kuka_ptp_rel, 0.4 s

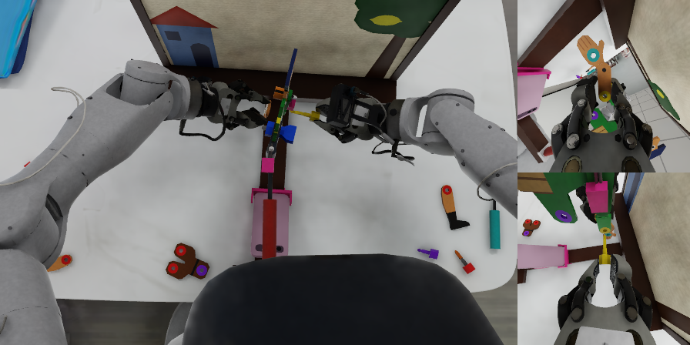R joints -24 -43 3 -78 -40 -39 2, 461 -86 164, 18 83 -53, 98 -21 1, 19. L joints 25 -62 -6 -56 -85 32 -38, 483 28 150, 7 -84 -53, 83 -25 50, 22. Camera 193 31 1072, 17 0 -99, 1 -100 0

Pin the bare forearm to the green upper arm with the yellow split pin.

R: PTP_REL {A1 0.26, A2 0.01, A3 -0.42, A4 0.00, A5 0.12, A6 0.11, A7 -0.16}
R: GRIP(0.0)
L: PTP_REL {A1 -0.09, A2 -2.01, A3 -0.27, A4 3.10, A5 -0.54, A6 -0.02, A7 -1.53}
L: GRIP(0.0)
